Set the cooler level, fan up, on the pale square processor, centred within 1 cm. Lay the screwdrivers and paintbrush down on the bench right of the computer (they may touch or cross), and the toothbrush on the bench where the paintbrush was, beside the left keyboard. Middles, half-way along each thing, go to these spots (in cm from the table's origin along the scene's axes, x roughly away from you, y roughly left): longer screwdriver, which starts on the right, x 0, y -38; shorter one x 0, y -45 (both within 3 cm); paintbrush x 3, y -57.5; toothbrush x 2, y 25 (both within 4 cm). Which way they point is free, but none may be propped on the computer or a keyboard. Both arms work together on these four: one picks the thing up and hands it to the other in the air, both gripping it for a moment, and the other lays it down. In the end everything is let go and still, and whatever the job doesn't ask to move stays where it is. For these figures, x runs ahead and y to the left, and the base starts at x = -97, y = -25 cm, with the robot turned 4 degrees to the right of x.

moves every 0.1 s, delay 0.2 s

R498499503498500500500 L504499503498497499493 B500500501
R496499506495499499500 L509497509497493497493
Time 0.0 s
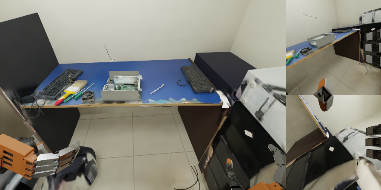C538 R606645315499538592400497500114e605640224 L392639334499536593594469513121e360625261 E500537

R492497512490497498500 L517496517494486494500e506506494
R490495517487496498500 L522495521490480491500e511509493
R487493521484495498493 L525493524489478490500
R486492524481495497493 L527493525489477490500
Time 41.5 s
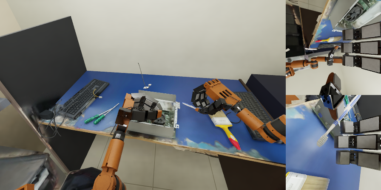C538 R570624384454589496474483405012e648623261 L516600348596518477507564576038e408636263 E500537

R465476473496513526500
R464493466496514525500
R461505459495514526500
R461508458495514526500
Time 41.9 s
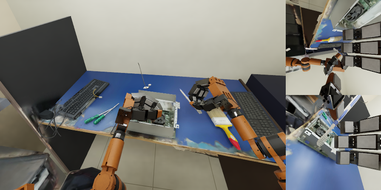C538 R554613371423563505465465413012e611635238 L516600348596517476507564576038e408636263 E500537

R459509456495513527500
R460508456495513527500
R461507458496513526500 Le503501494
R463507460496513525500 Le503502493
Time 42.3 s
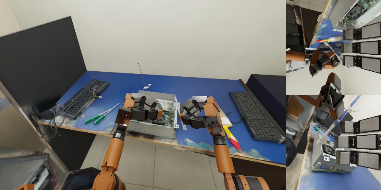C538 R539616355408537516466449421012e570632214 L516600348596517476507564576038e408636262 E500537

R474504468497510522500
R483504477497507516500
R493502489499503507500
R498500497
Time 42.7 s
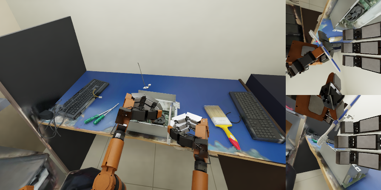C538 R527620342405514528470436429012e557620201 L516600348596518476507564576038e409636261 E500537

hold
hold
hold
hold
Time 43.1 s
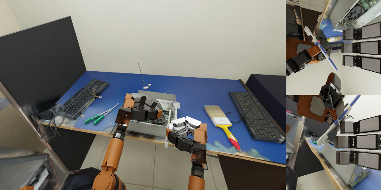C538 R526619342405512528471436429012e557619200 L516600348596518476507564576038e409636261 E500537

L506505500502501501500
L512509501
L519512501503500501500
L525511499504500501500
L522507498
L516501498e515498496
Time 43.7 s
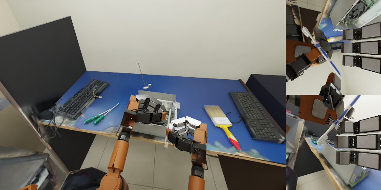C538 R526619342405512528471436429012e557619200 L523604348595519476507561579038e412635262 E500537

L509499499500500500491e510499496
L503498499500500499491
L501500500500500500487
L501500500500500500482
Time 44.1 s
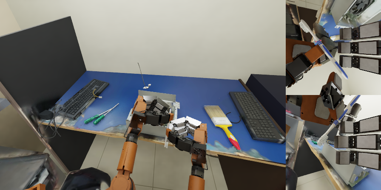C538 R526619341405512528471436429012e557619200 L528604347595520476507560579020e417635262 E500537

hold
hold
hold
hold
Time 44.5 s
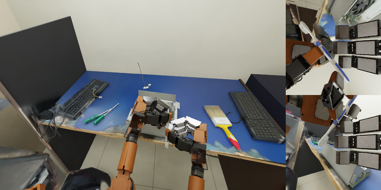C538 R526619341405512528471436429012e557620200 L528604348595520476507561579011e417635262 E500537

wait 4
R501499500500500500512
R501499500500500500512e512509501
R504499499500500500514e517512500 L498500500
R506498497500500501511 L497500501
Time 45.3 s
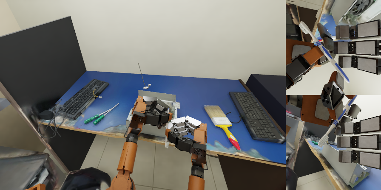C538 R527619342405512529470436429025e558620199 L528604348595520476507561579011e417635262 E500537

R516499495 L492500502
R524499492e524507490 L486500503500500501500
R522499493e525508492 L474506510499500507500
R517499494 L464511517499499512500
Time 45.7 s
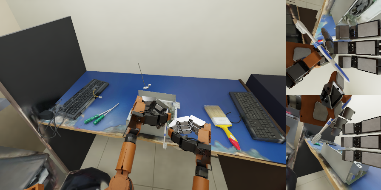C538 R533618340405511529471437429036e563623198 L525604348595520476507560579011e413635263 E500537

R508500497 L453515524499498516500
R502501499 L448518527499498520500
L445518529499498521500e469499504
Re512508503 L445518529499498520500e471497505
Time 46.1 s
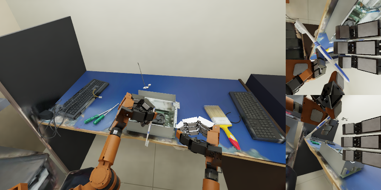C538 R537618338405511529471437428035e569625196 L506611357588543478490561578011e401636264 E500537

Re514509504 L446519529499497520500
L446519529499497521500
L447518531499498521500
L448519532499498521500
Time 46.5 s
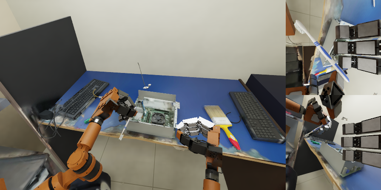C538 R537618338405511529471436429035e571626196 L484620369570568480468555577011e388633270 E500537

L454522537500498520500e480485518
Re512507504 L458524543500498520500e490486518
Re512507504 L462526545499498519500
L464525547499498519500
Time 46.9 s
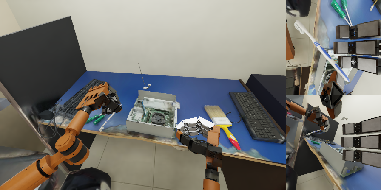C538 R537618338405512529470436429035e572626197 L464630384547586481451543576011e377625279 E500537

L464525548500497519500
L465525547500498519500e511488520
L465526547500498520500
Re510506504 L467527546499498519500
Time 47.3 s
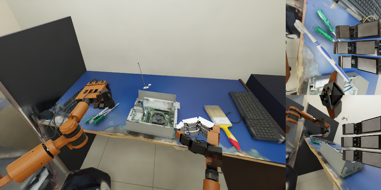C538 R537618338405511529471436429035e575628198 L447642404520596482437527573011e378619288 E500537

Re511506504 L466525546500498519500
L467523545500498518500
L477517532500499514500
L485510521500499509500e520492510
